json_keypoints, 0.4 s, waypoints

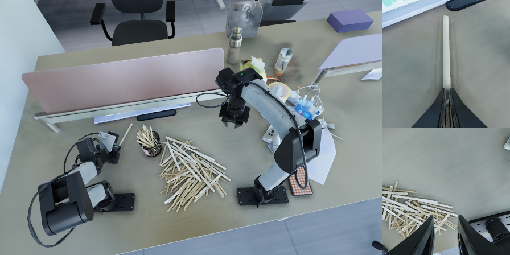R 238 -190 193, 0 0 -100, -31 -95 0, 30. L 244 310 21, 70 -25 -67, -35 -94 -1, 8. Camera -200 -24 896, 52 -1 -85, -4 -100 -1
{"right": {"points": [237.9, -190.2, 312.6, 245.5, -166.6, 192.6, 230.1, -213.9, 192.6]}, "left": {"points": [159.6, 340.4, 101.0, 238.8, 296.9, 20.8, 248.4, 322.8, 21.0]}}

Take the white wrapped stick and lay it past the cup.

{"right": {"points": [237.9, -190.2, 312.5, 245.7, -166.5, 192.5, 230.2, -213.9, 192.5]}, "left": {"points": [159.5, 340.3, 100.9, 235.1, 287.2, 20.6, 251.8, 332.1, 21.0]}}
